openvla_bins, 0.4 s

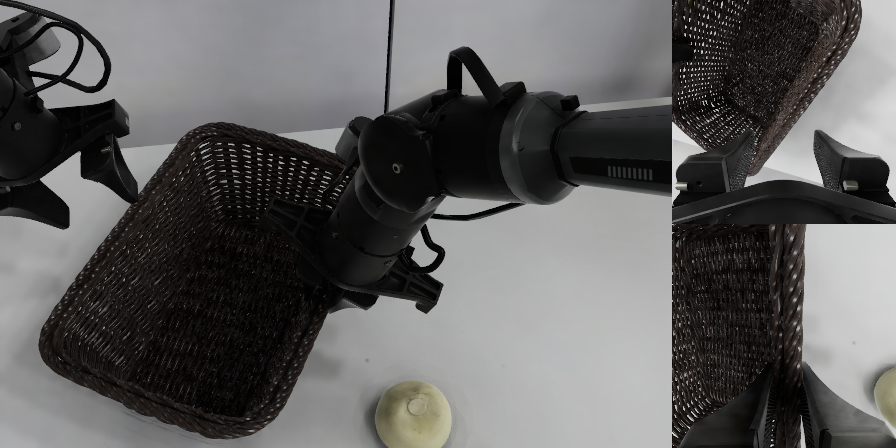R -9 55 643, -29 46 84, 88 46 5, 14. L -196 -21 619, 32 46 83, -93 33 18, 56. Camera 613, 0 -65 -76

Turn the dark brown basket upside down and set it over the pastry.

134 103 150 127 94 90 0 128 128 128 128 128 128 142
